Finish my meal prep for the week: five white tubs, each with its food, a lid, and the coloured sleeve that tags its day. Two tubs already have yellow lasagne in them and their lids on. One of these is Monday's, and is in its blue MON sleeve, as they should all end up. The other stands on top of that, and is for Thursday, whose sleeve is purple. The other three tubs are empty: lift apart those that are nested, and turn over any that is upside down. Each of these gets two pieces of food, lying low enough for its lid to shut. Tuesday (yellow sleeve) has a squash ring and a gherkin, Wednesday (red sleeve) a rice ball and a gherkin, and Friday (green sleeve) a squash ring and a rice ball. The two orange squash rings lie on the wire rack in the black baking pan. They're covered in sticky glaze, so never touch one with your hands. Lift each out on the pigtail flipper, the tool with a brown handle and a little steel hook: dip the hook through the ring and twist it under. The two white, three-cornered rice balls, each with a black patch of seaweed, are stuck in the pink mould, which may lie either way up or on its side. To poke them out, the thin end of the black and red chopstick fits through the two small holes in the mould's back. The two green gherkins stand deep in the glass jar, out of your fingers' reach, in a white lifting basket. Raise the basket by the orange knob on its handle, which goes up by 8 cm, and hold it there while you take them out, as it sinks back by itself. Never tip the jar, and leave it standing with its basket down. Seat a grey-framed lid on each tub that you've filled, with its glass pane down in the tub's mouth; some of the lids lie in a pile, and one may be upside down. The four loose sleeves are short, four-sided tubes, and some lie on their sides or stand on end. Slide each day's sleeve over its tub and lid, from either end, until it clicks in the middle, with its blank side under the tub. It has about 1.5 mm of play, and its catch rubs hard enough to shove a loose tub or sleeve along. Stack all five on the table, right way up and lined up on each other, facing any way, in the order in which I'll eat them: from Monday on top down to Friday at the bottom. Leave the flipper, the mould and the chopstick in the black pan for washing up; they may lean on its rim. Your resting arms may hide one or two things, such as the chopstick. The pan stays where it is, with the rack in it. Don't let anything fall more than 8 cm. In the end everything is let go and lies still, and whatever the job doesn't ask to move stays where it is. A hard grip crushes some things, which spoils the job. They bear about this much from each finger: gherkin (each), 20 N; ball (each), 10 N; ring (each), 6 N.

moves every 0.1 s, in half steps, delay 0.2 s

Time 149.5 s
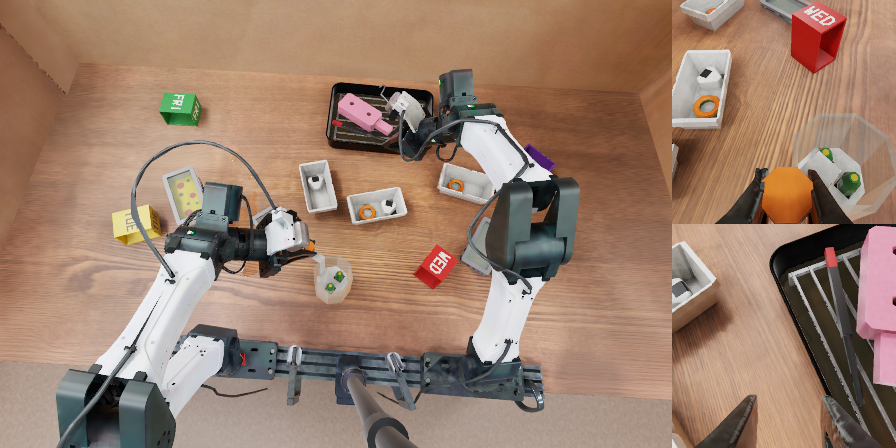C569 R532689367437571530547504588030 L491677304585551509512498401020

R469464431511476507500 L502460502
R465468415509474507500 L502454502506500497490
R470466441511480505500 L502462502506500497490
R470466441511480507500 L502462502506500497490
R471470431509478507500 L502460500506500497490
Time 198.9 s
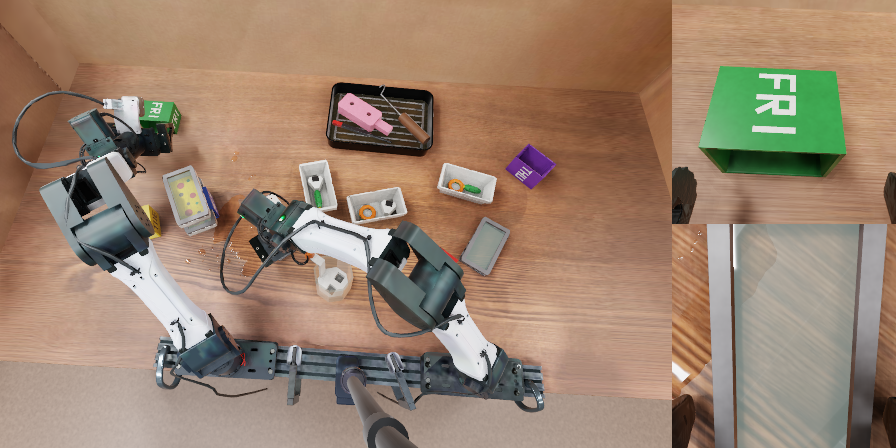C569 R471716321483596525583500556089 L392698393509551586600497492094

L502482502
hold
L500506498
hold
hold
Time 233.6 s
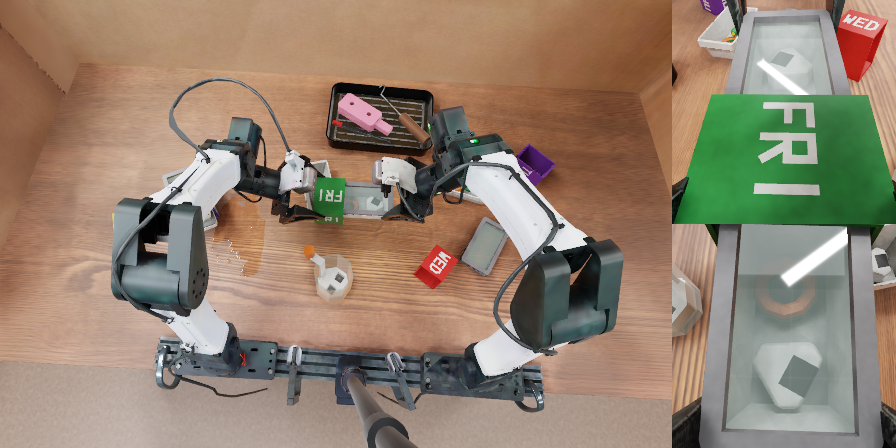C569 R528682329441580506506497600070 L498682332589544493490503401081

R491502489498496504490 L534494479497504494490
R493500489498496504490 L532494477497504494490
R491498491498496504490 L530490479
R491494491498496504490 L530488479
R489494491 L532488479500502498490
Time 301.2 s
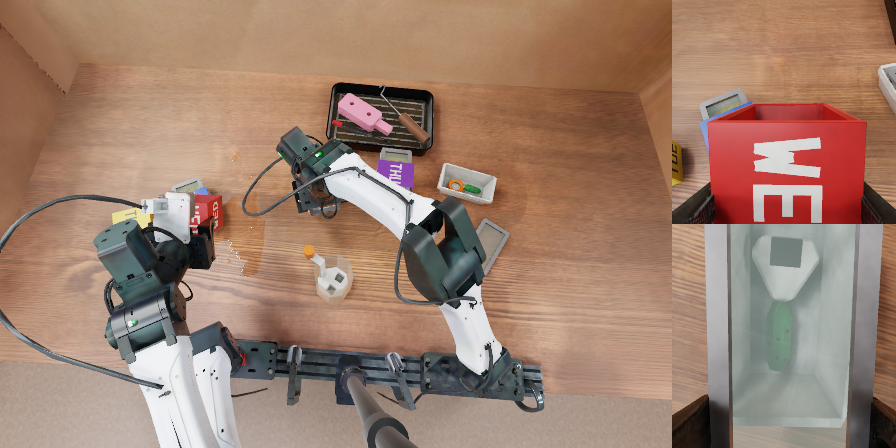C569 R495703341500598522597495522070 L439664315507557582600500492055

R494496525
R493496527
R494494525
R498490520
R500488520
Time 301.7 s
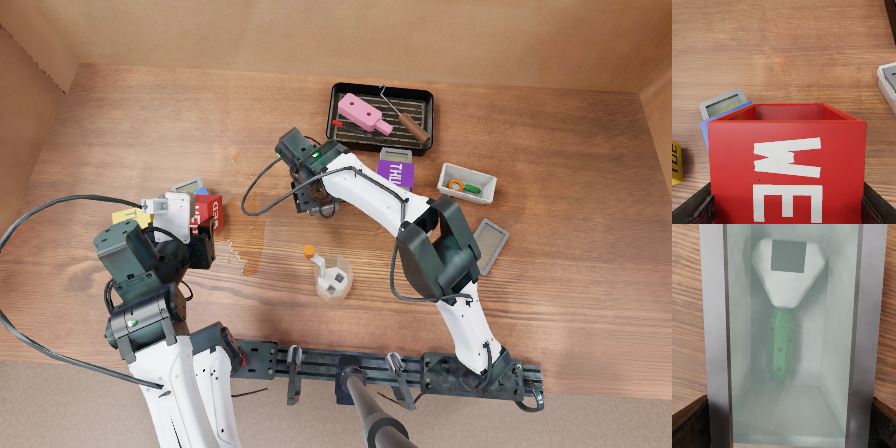C569 R494705342500597522597495522070 L439664315507557582600500492055

R500488520
R500488518
R500486518
R500488516
R501488512
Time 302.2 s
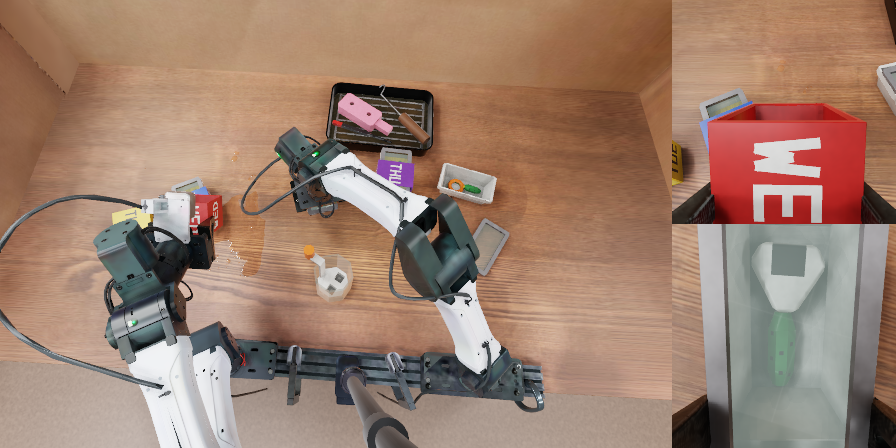C569 R494705343500597523597495522070 L439664315507557582600500492055

R501492508
R500494502
R498496500
hold
hold
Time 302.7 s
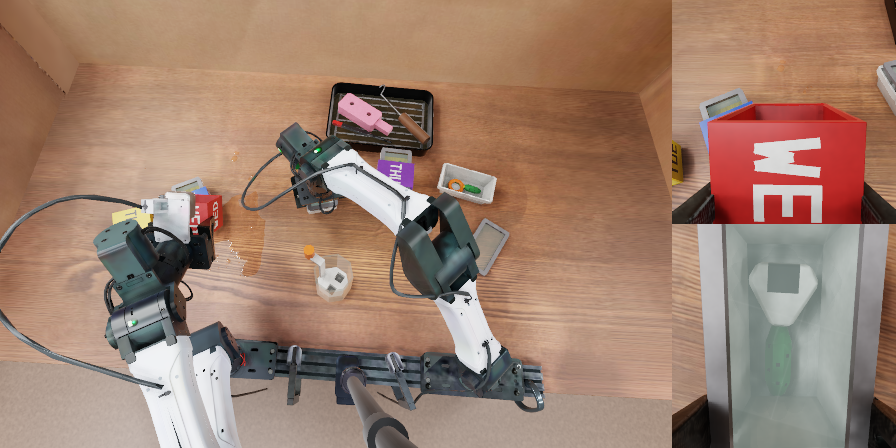C569 R494704345499597524598496521070 L439664315507557582600500492055

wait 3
R496498502
R494498505
R492502503
R494510499
R496516496
R496514498
R498512498
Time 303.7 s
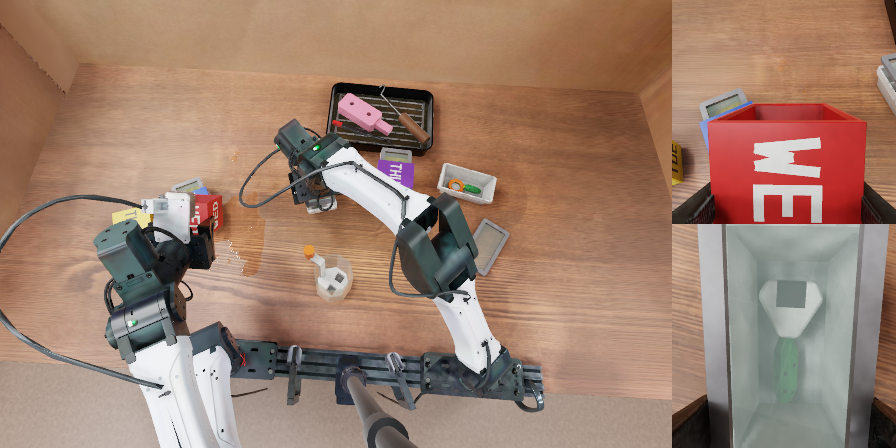C569 R493703346498597525598497521070 L439664315507557582600500492055

R500510496
R501508494
R501508494
R499508494
R501508494
R502506498
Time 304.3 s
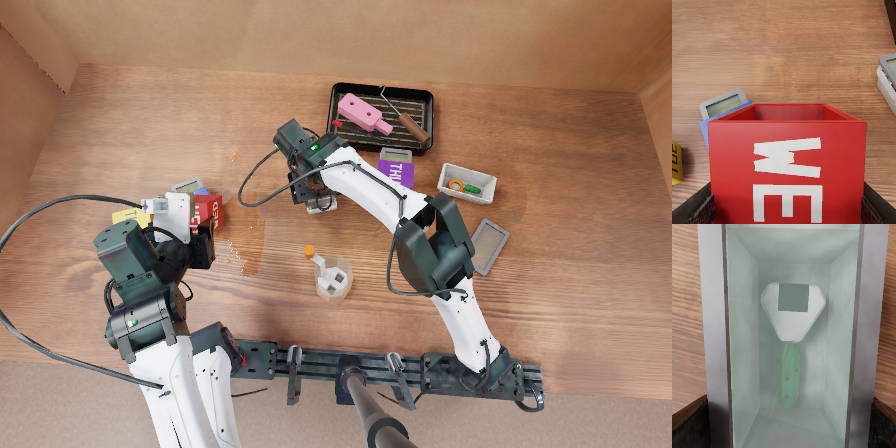C569 R492703347498597525598496521070 L439664315507557582600500492055

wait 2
R503502494
R507500487
R507500487
R511500485
R511496485
R511494485
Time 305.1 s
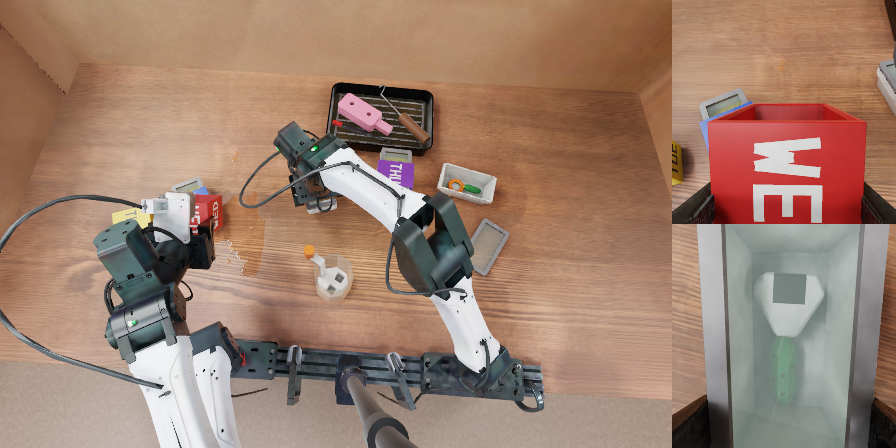C569 R493705346499597523598496521070 L439664315507557582600500492055

R509490485
R509490487
R509490487
R507490487
R509490487
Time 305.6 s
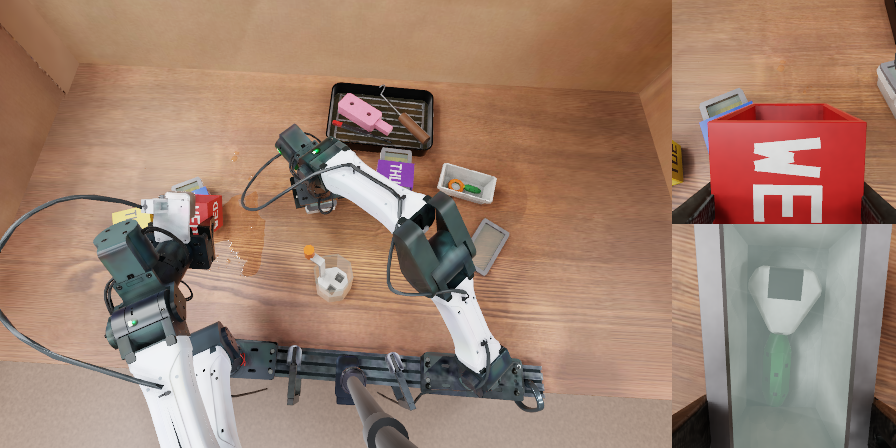C569 R493706345499597524598496521070 L439664315507557582600500492055

R507488487
R507490487
R505490491
R502490496
R498490498
R498490500
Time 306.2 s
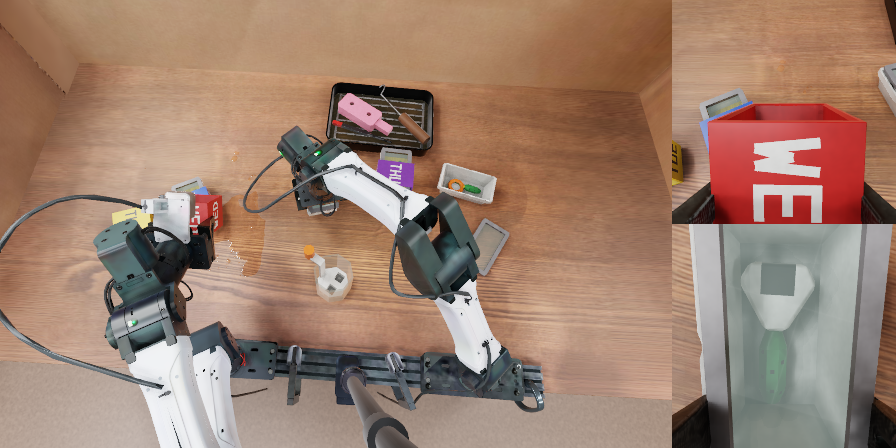C569 R495706344500597523598495520070 L439664315507557582600500492055

R498490500
R496490500
R496492502
R496494502
R496496502
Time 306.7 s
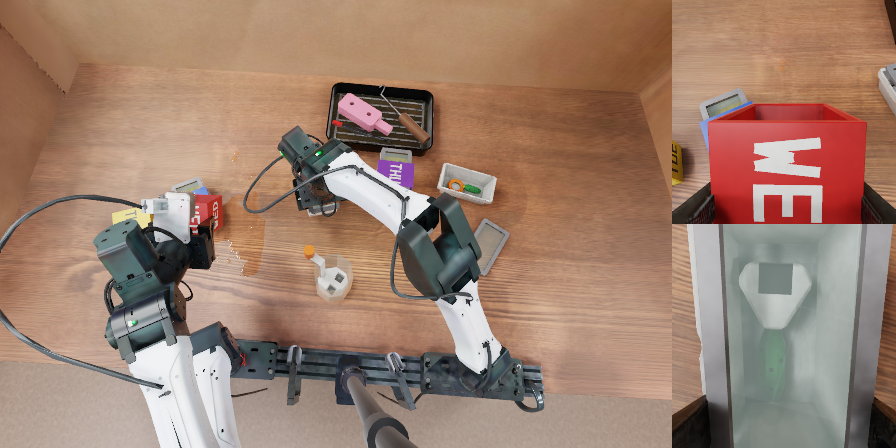C569 R495705344500597523598496520070 L439664315507557582600500492055

R496496502
R496496502
R498496502
R498496502
R498496502
R498496502
R498496502
R498496502
R498496502
R500486500498498500500
R504476500496498498500
R502478496490498499500
R501488494484498500500
R500502498486498499500
R500520502490498499500
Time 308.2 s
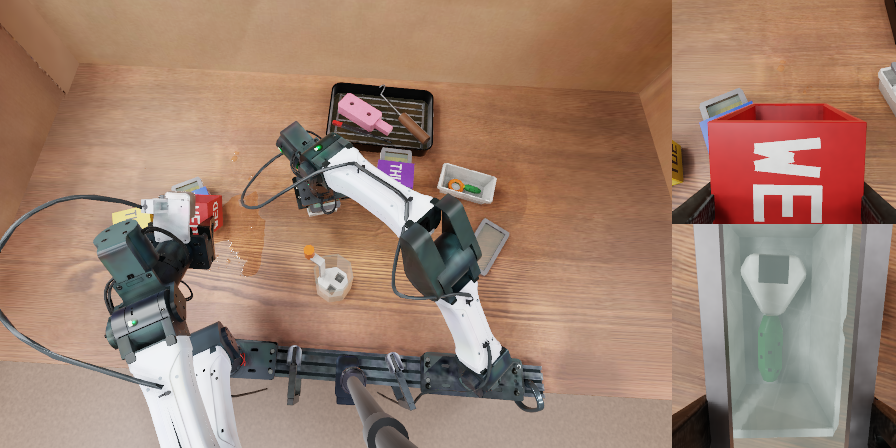C569 R495699342501598520598495521070 L439664315507557582600500492055

R502536500492498497500
R506542497489498495500
R508544499489498495500
R508542499491498495500
R506538497491498495500
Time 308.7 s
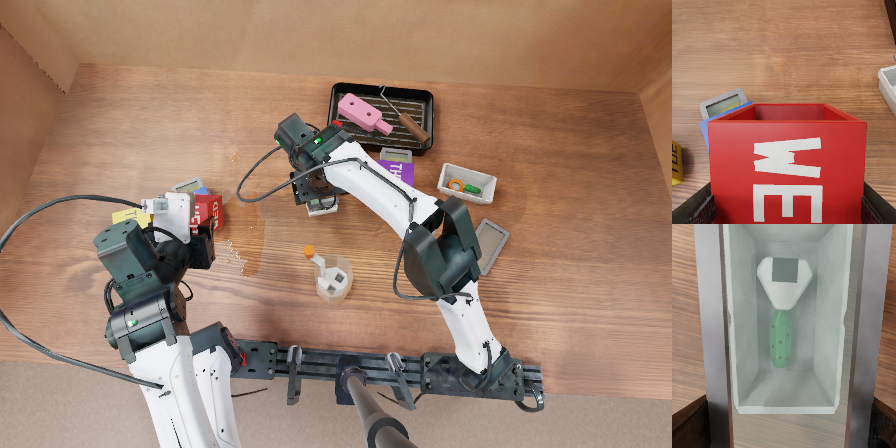C569 R494697342499598519598497521070 L439664315507557582600500492055

R506528499494498497500
R504516502
R504506502
hold
hold
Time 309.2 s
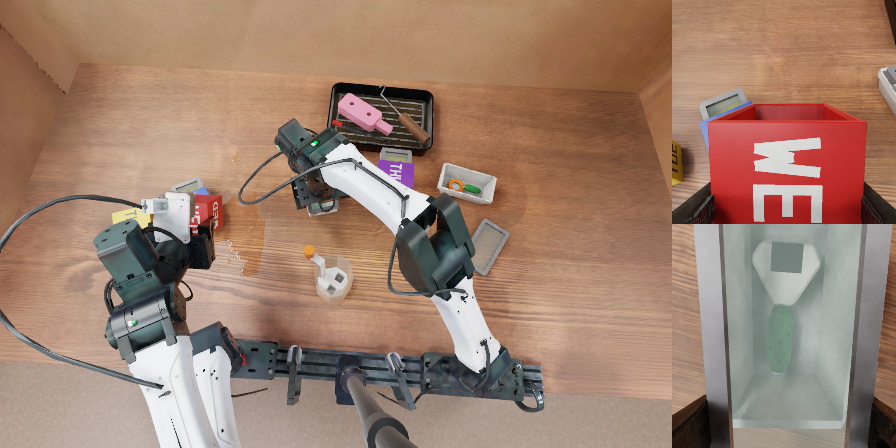C569 R495702342501599515597496523070 L439664315507557582600500492055

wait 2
R500504500
R500508502498502498500
R500512504
R499512506
R499508508
R495502511
R497500508
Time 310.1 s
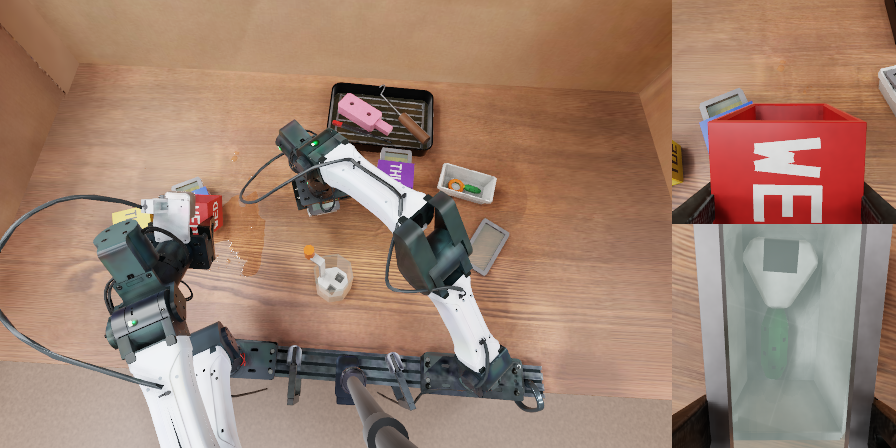C569 R495704342502599514597495523070 L439664315507557582600500492055

R496500504
hold
hold
hold
hold
hold
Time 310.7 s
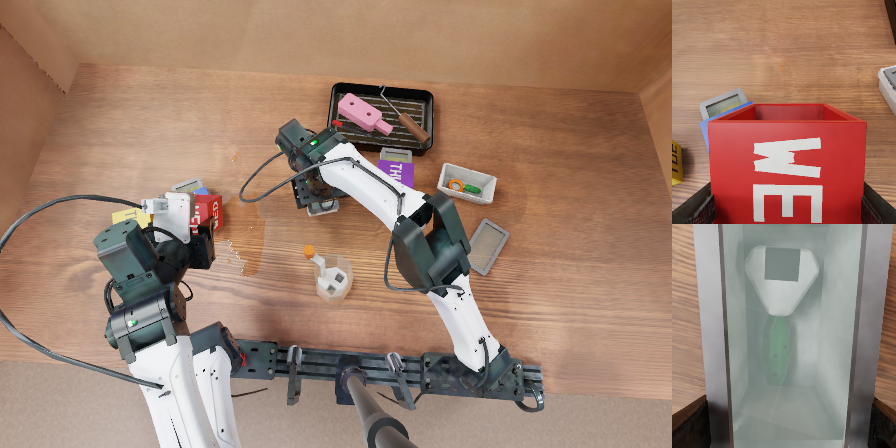C569 R495704343501599514597495522070 L439664315507557582600500492055

hold
hold
R498498502
R498500504
R497500506
R496502504
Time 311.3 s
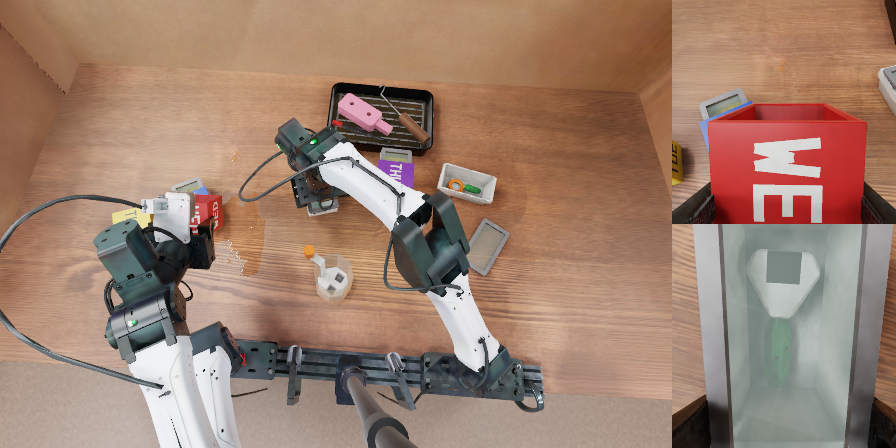C569 R494704343501599514597495522070 L439664315507557582600500492055

R496500504
R496500504
R492500505
R492502505
R494502503
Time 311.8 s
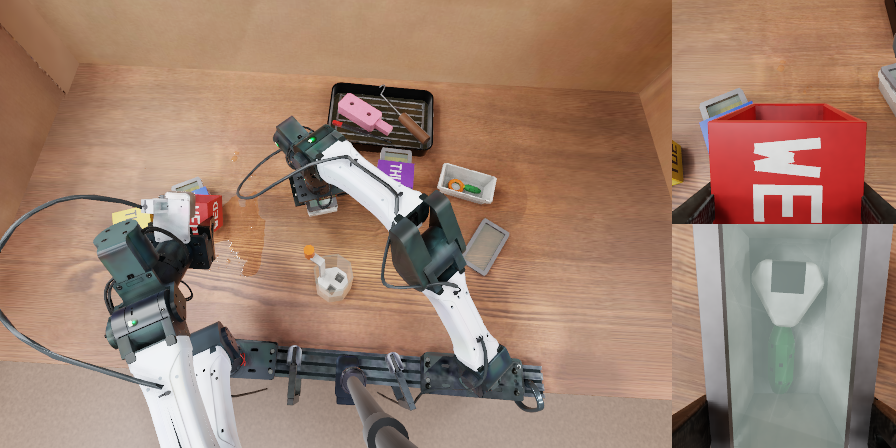C569 R493704344501599514597495522070 L439664315507557582600500492055

R496502498
R498502498
R498502498
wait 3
R498502498500500500522
R500500498500500500522
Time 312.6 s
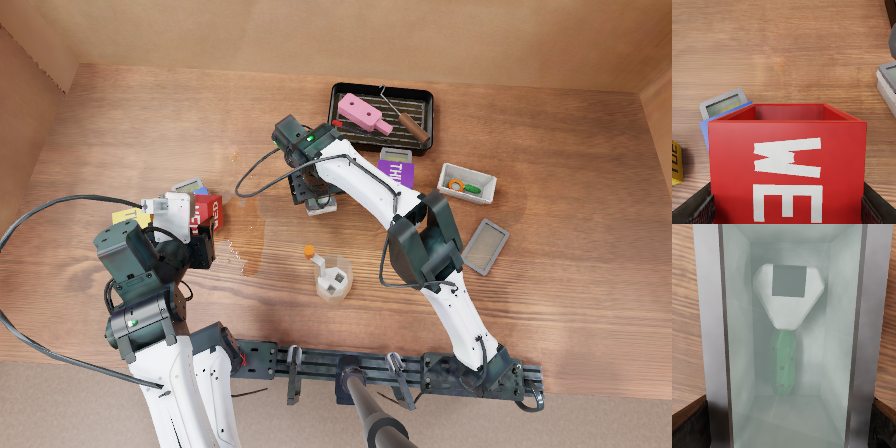C569 R493704345501599514597495522070 L439664315507557582600500492055

R500500500500500500511
hold
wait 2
R503484488513500505500
R505468473527500509500
R518446456535500509500
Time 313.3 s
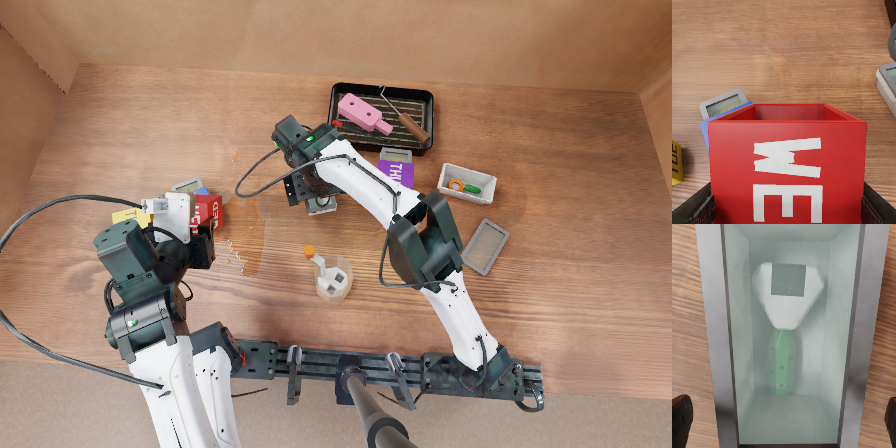C569 R492705346500599516598497522091 L439664315507557582600500492055

R515414452543500510500
R512406457547500511500
R520420456545502510500
R524450463535502505500
R525470469526504501500
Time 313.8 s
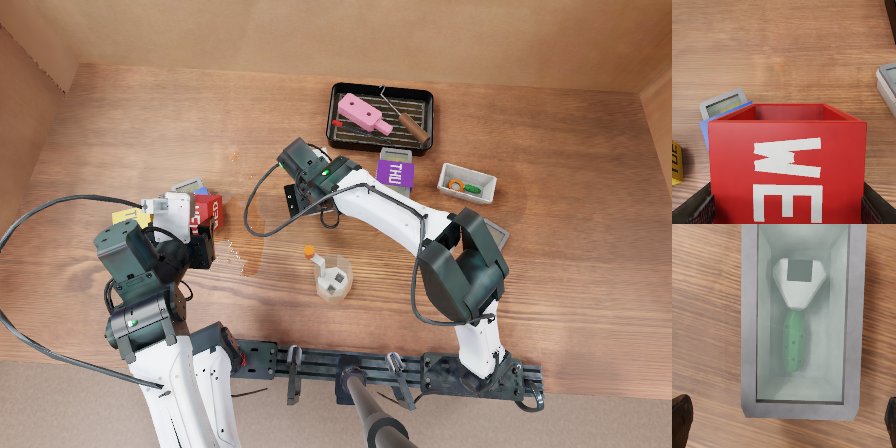C569 R493695338489590541597501523091 L439664315507557582600500492055

R522480478524504502500
R520482480520502500500
R517480484514502499500
R513478489510502499500
R509480491508502501500
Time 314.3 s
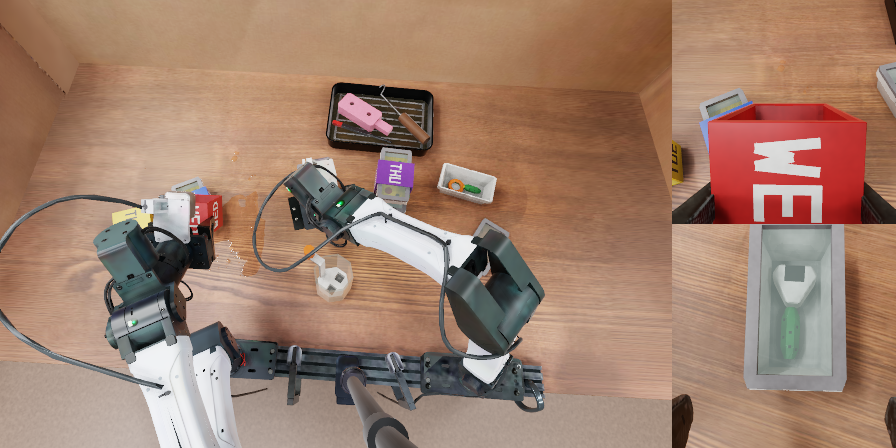C569 R495694334488585552598500522091 L439664315507557582600500492055

R509482491506500501500
R509482491506500501500
R509480491506500501500
R505482493
R502490498
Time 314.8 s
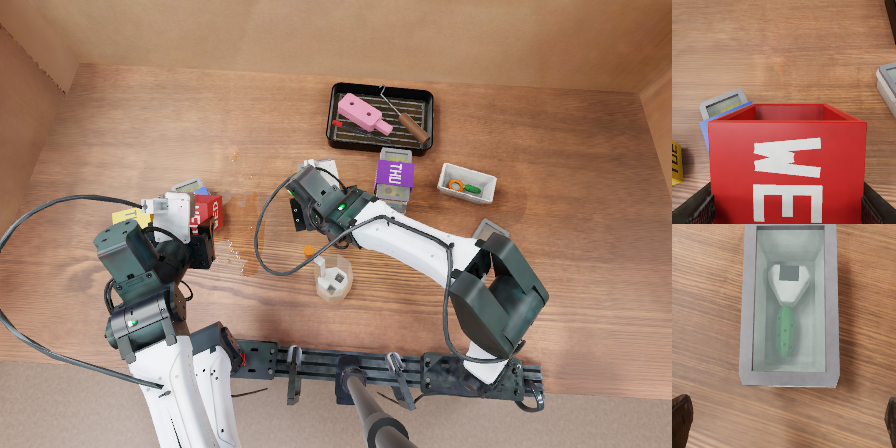C569 R496692334488584554598500521091 L439664315507557582600500492055

hold
R502504498
hold
hold
hold
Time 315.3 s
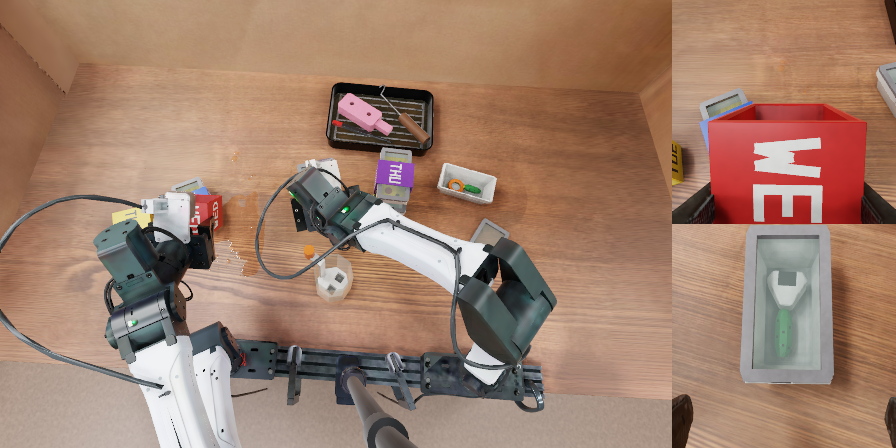C569 R496691333488583555598500521091 L439664315507557582600500492055

hold
R499530510
R498552516
R500570518
R506582516493498491500
R507582511491498491500
R507570511493498491500
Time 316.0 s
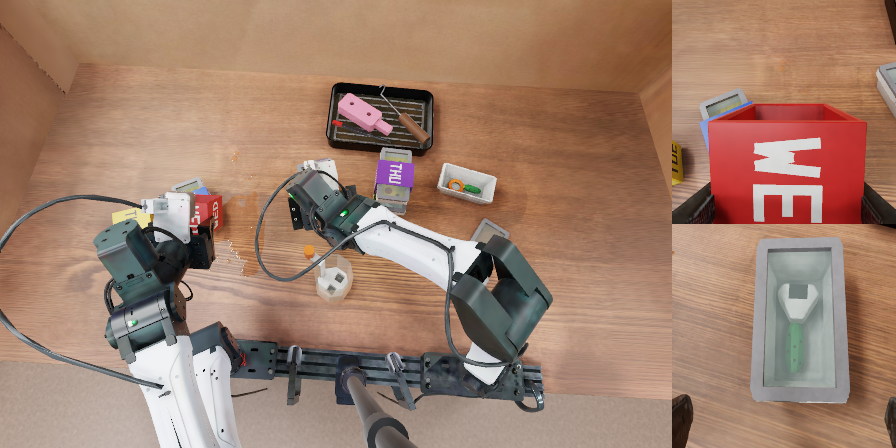C569 R493695336485580558598503522091 L439664315507557582600500492055

R509560511493500493500
R509554511493500493500
R511552511493500493500
R513546509493500493500
R513546509493500493500
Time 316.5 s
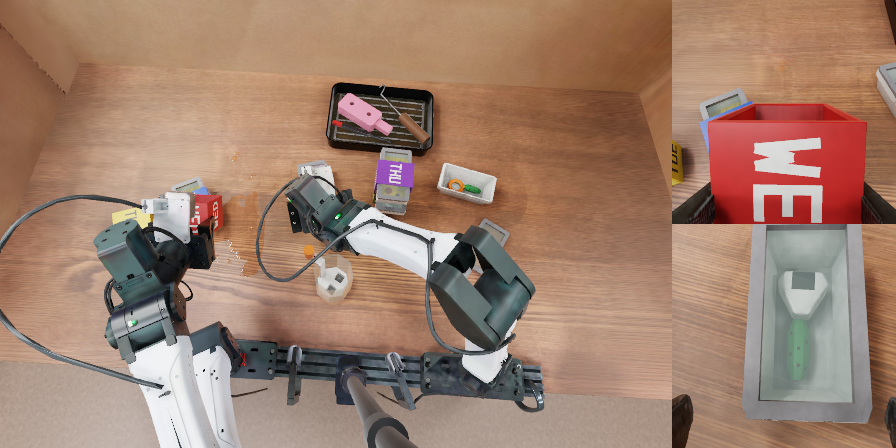C569 R492701337485580558598502522091 L439664315507557582600500492055

R511546509493500495500
R511550511491500493500
R513548507491500493500
R511540507493498495500
R509532505493498495500
